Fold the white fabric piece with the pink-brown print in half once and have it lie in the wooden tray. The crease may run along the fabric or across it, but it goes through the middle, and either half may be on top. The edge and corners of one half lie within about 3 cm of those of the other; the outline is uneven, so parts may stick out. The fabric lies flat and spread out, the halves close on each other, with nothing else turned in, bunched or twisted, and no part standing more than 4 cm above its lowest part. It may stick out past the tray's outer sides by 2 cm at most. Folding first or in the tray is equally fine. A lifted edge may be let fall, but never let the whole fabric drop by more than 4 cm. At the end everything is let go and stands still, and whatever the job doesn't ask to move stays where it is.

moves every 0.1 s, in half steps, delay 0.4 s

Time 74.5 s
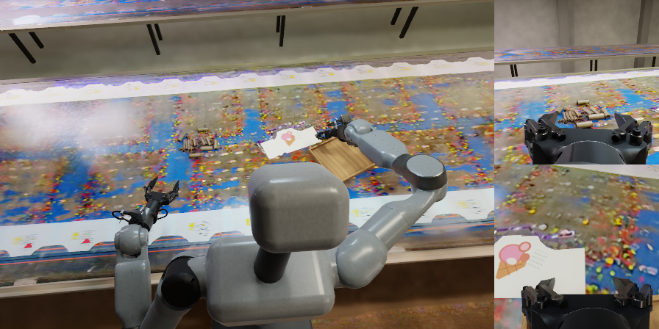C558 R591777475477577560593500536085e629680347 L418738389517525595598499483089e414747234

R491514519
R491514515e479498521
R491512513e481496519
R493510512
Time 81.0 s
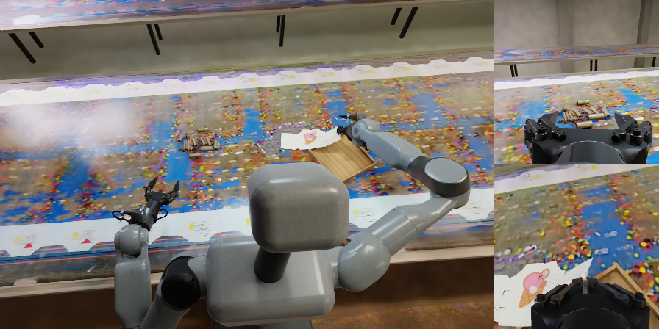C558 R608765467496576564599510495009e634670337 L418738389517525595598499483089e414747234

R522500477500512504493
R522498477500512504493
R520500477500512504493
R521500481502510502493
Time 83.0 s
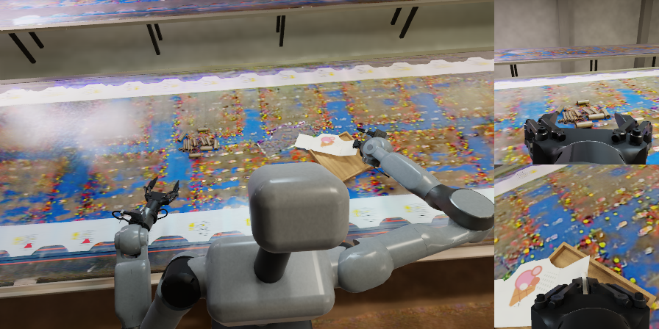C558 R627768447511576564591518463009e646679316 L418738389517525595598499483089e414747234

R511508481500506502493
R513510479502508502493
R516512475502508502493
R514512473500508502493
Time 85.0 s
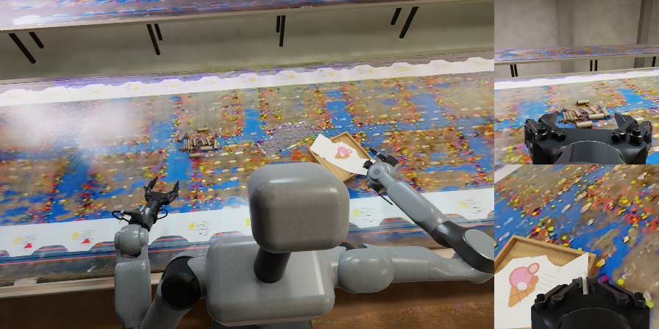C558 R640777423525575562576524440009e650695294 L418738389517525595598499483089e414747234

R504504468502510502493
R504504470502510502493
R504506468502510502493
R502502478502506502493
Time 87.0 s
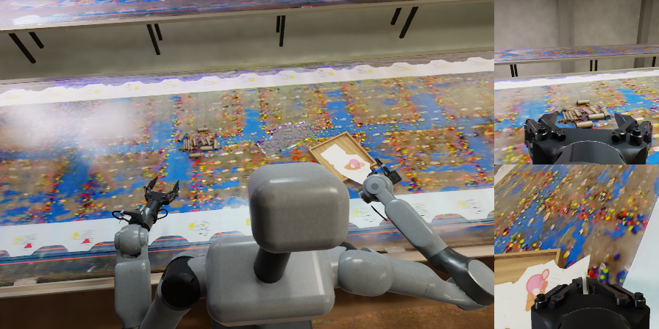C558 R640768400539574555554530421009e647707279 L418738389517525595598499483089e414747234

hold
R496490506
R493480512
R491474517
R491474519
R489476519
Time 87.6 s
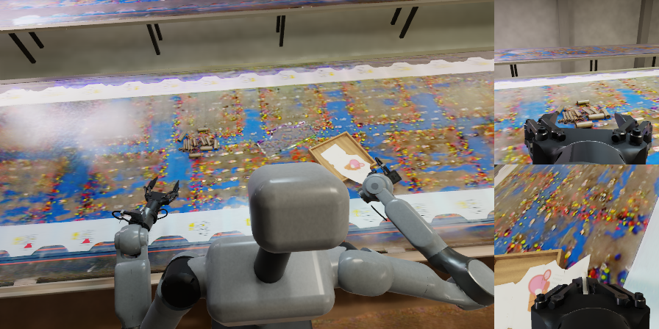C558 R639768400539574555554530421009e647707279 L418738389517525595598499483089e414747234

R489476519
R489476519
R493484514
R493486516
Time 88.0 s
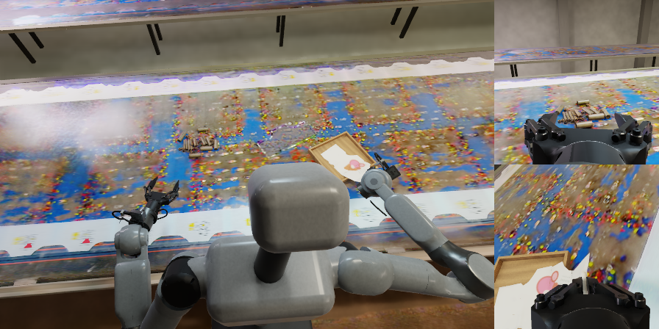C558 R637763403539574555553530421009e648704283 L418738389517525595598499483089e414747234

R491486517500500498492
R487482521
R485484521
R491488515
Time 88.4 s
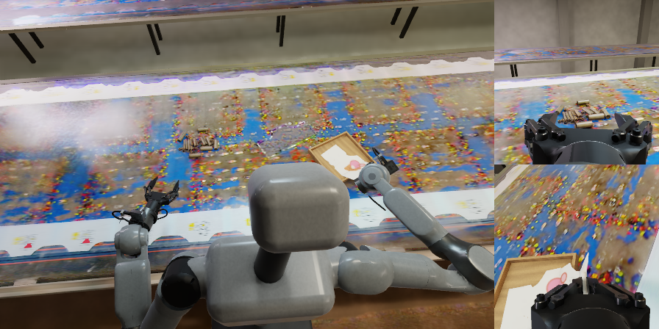C558 R635760406539574555554530421009e649701288 L418738389517525595598499483089e414747234

R493490516498498498493
R489492517
R486488523
R484488523
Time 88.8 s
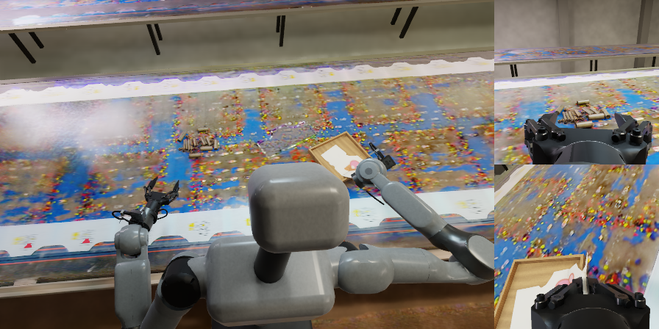C558 R632756410540573555554530421009e650696294 L418738389517525595598499483089e414747234

R491490517
R491494517498500498493
R487494521
R484492525
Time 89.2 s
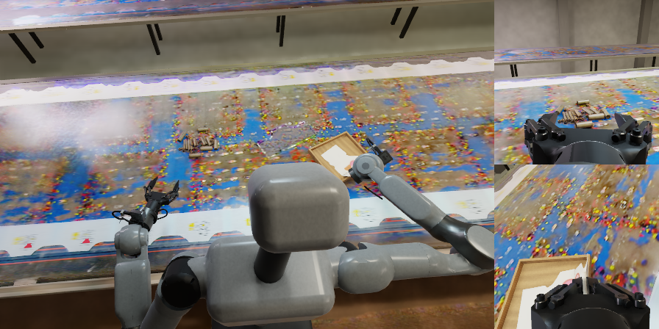C558 R630754413540574555554530421009e650692299 L418738389517525595598499483089e414747234

R484494525
R491498515
R489498515498498498492
R487498519
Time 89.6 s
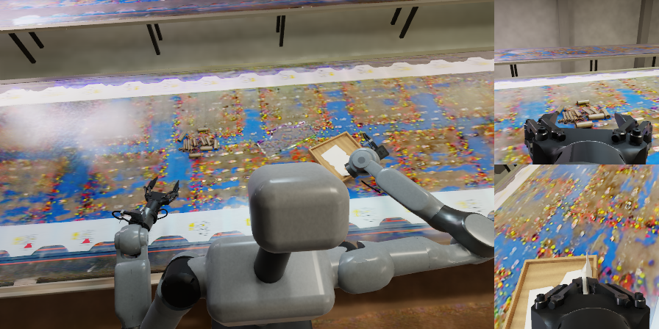C558 R627753417540574554554529421009e649686305 L418738389517525595598499483089e414747234

R484496525
R484496527
R489498517
R489498517498500498493
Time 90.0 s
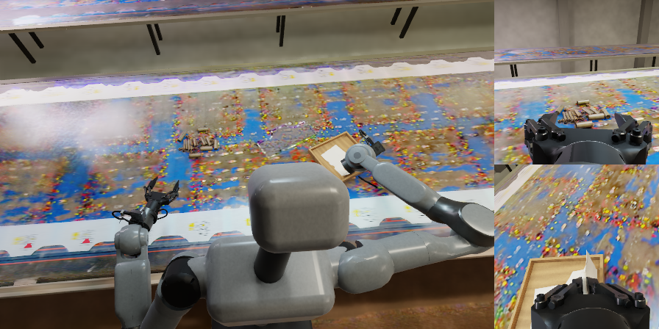C558 R625752420540574554554528421009e647682310 L418738389517525595598499483089e414747234

R487502521
R482500527
R482502525
R489502517
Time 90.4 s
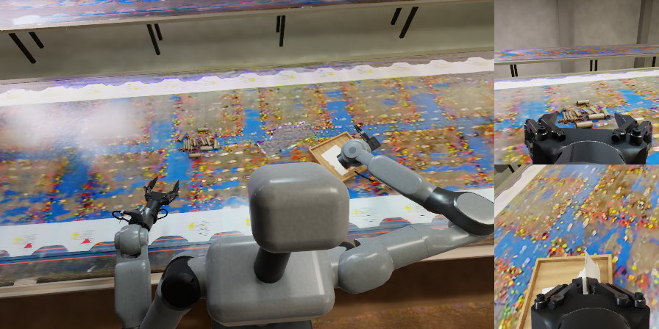C558 R622751424540574554555528421009e645677316 L418738389517525595598499483089e414747234

R491502517
R487506521
R482506525
R482506525
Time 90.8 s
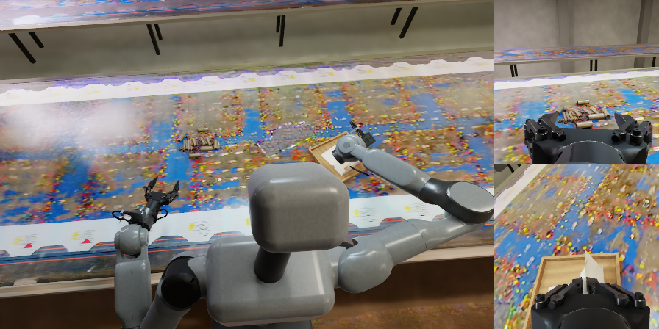C558 R619751428541574553554527421009e643674322 L418738389517525595598499483089e414747234

R489504515
R489506515
R487510519
R484512525
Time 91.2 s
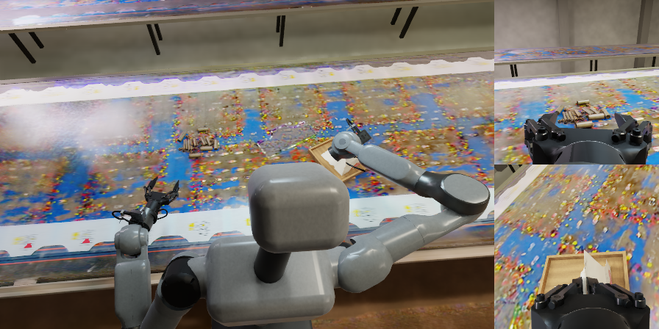C558 R616752433541574553555527421009e640671327 L418738389517525595598499483089e414747234

R484512525e486512531
R489508515e493516520
R489514513
R489516517
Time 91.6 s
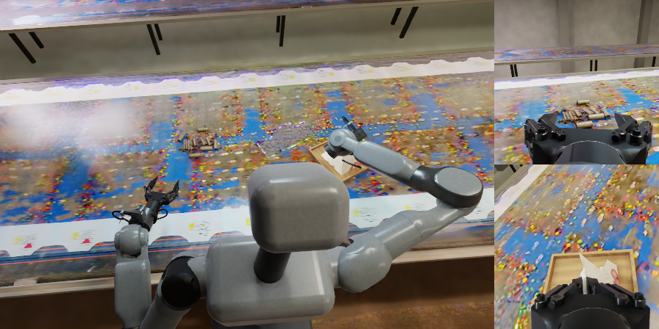C558 R613753436541574553555527421009e638670332 L418738389517525595598499483089e414747234

R487516521
R484516523
R489512515e491518519
R489514513e493522518
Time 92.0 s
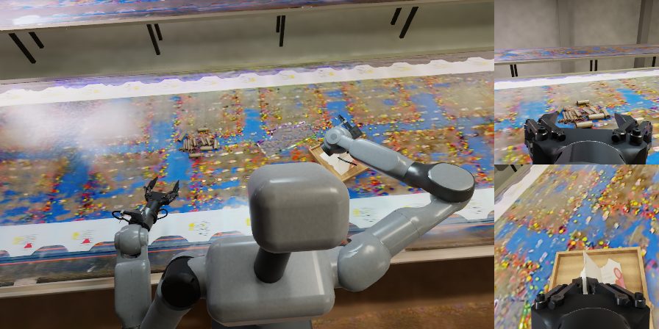C558 R611754440541574553555527421009e635671336 L418738389517525595598499483089e414747234

R489520515
R489522519
R487520521
R491516511
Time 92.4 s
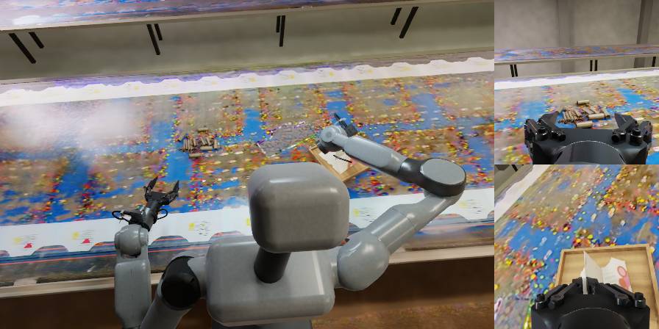C558 R608757444541574554555527421009e633672340 L418738389517525595598499483089e414747234

R491516511e493524514
R489520515e491528517
R487528515
R489528515
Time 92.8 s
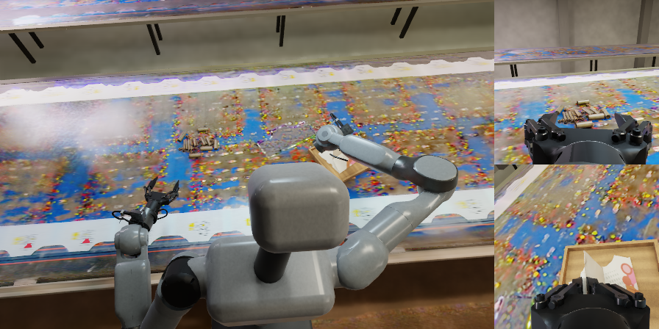C558 R606760447541574553555527421009e630675344 L418738389517525595598499483089e414747234

R493516512
R493518510
R491522513e491526515
R489528513e489530517
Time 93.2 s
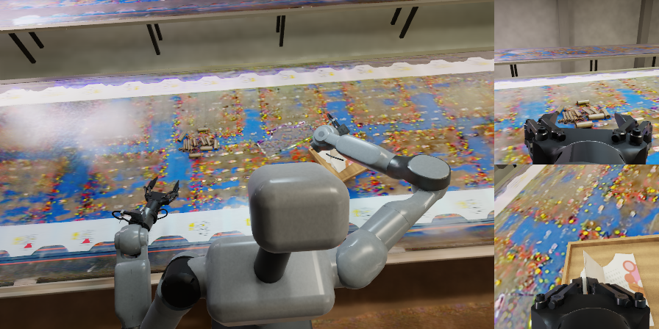C558 R604763450541574553555527421009e629678347 L418738389517525595598499483089e414747234

R489532511
R493520508
R495520508
R495522512
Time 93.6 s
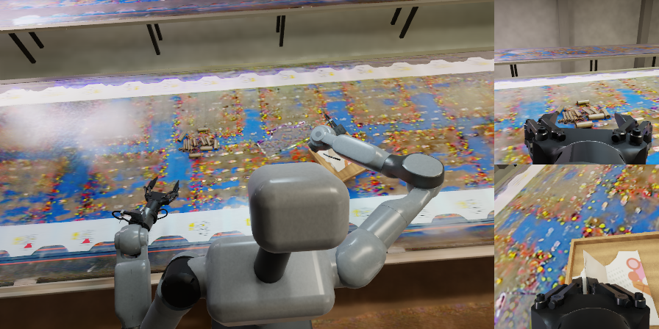C558 R602767452541574554555527421009e627680350 L418738389517525595598499483089e414747234

R493528510e491528511
R493526508e491530509
R494526506
R498524504
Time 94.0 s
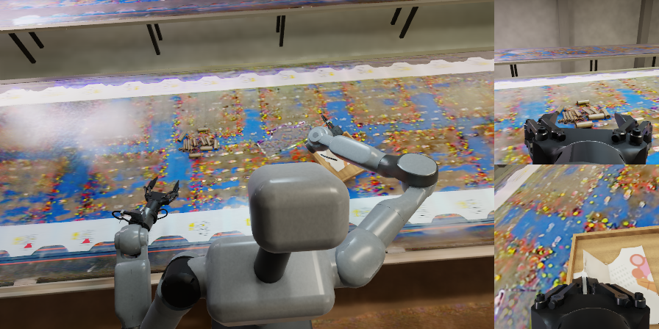C558 R601770454541574554555527421009e625683352 L418738389517525595598499483089e414747234

R498520504
R500518504
R498516504
R500516504e496522504
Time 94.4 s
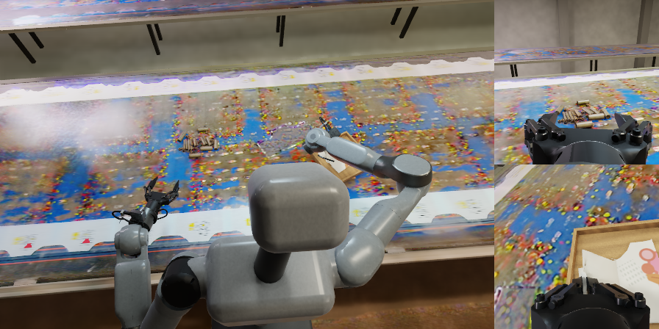C558 R600775456541574553555527421009e624687353 L418738389517525595598499483089e414747234

R500516502e498522502
R500516500
R502514500
R500510504
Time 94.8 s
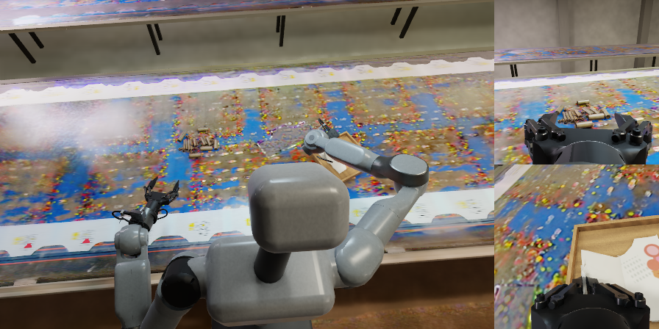C558 R599778457541574554555527421009e623689354 L418738389517525595598499483089e414747234

R500508502
R500508502
R500510502
R500512502
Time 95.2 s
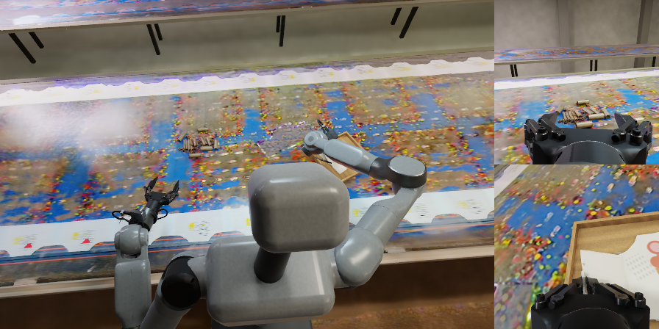C558 R599780457541574553555527421009e622691355 L418738389517525595598499483089e414747234

R500512500e498518500
R502512500e498518500
R502514498
R504514500
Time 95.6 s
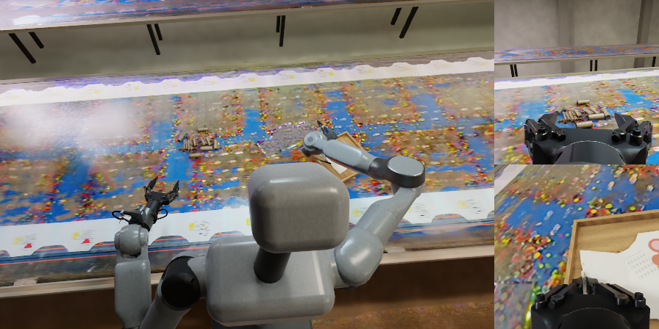C558 R599782457541574553555527421009e622692355 L418738389517525595598499483089e414747234

R502510502
R500506500500500498523
R500502500500500498523
R502502500500498498519
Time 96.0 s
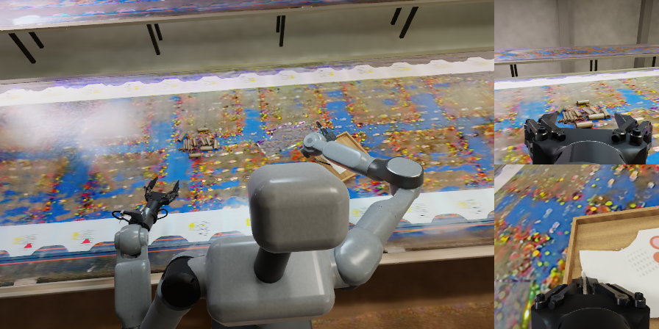C558 R598784457541574553555527421009e622694355 L418738389517525595598499483089e414747234

R502502500500498498506
R502504498
hold
hold
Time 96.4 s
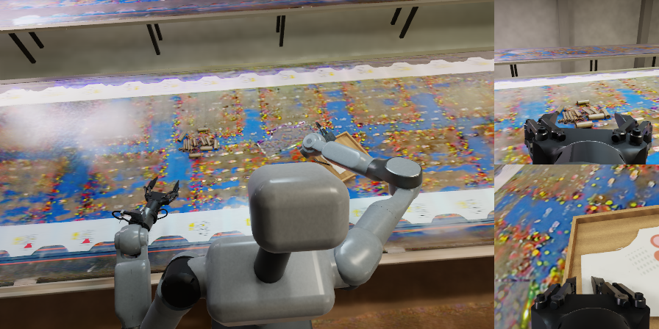C558 R598784458541574554555527421027e621694355 L418738389517525595598499483089e414747234

hold
hold
hold
hold
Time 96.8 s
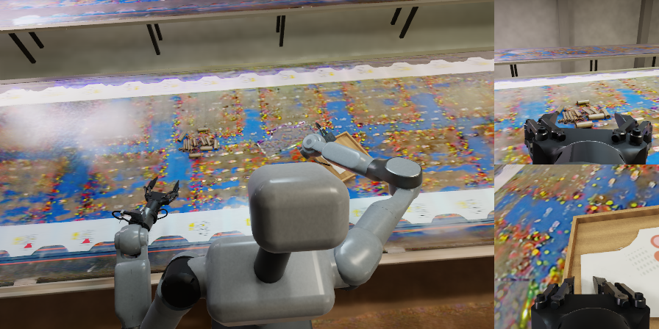C558 R598785458541574554555527421030e621695355 L418738389517525595598499483089e414747234

hold
R510490499e509496493
R538466495498494500500e534484468
R573432485498486500500e567470432
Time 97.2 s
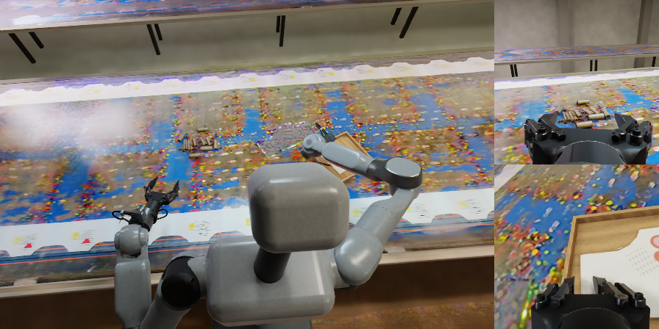C558 R599785457541574554556526421030e622694355 L418738389517525595598499483089e414747234

R602402473502484500500e590464394
R614392452504482500500e598468364
R607392431504480502500e591478344
R594402418504482502500e575492339
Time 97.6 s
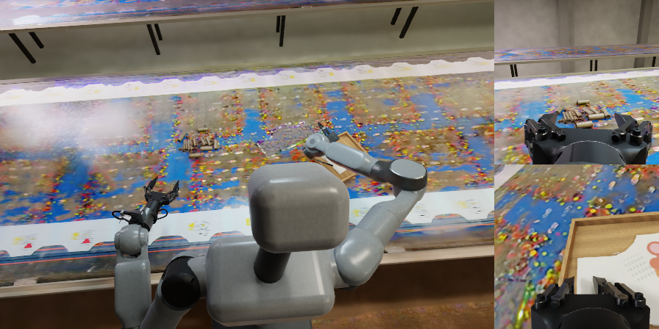C558 R602782456539574554560525423030e626693350 L418738389517525595598499483089e414747234

R574416419504484502500e554506349
R551438429504486502500e534514378
R531460454504494502500e518512419
R515482479e506506464
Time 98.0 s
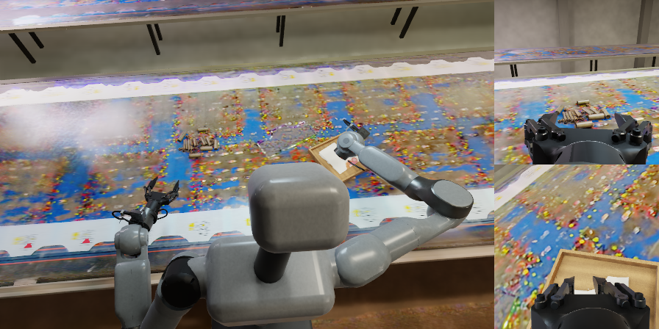C558 R618765448531575559570524433030e641688330 L418738389517525595598499483089e414747234

R502492496
R500494502
R500494502
R500496502
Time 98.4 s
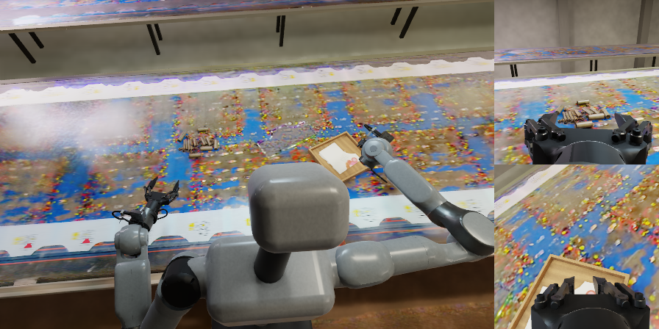C558 R629753435524574563576526441030e649689306 L418738389517525595598499483089e414747234

hold
hold
hold
hold
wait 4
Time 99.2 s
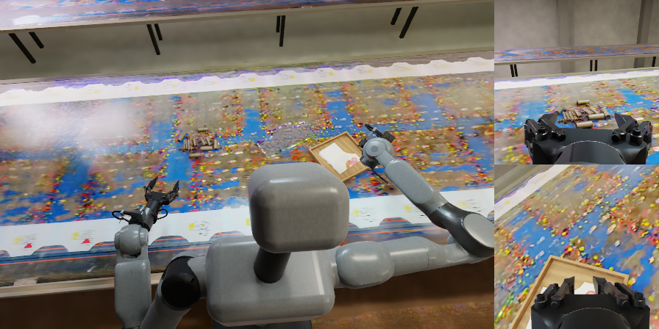C558 R629752434524574563576526441030e649690305 L418738389517525595598499483089e414747234

hold
hold
hold
hold
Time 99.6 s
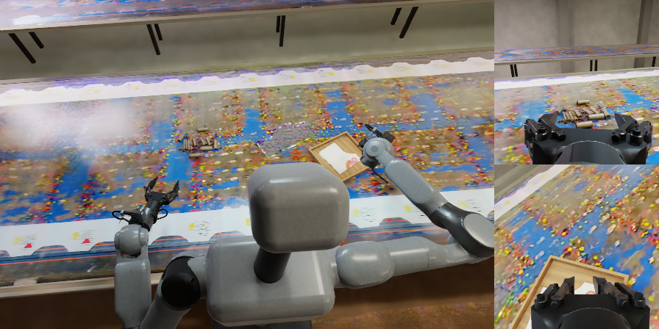C558 R629752434524574563576526441030e649690305 L418738389517525595598499483089e414747234

hold
hold
hold
hold
